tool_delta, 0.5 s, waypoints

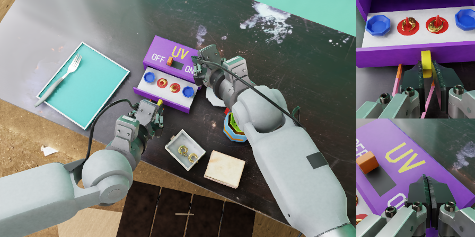R 42 800 410, -37 63 69, 88 0 47, 4. L -52 835 288, 27 67 69, 93 0 -37, 10. Camera 863, 0 96 29, 100 0 0

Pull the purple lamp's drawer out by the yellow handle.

R497499500500498500499 L504501488499501501514
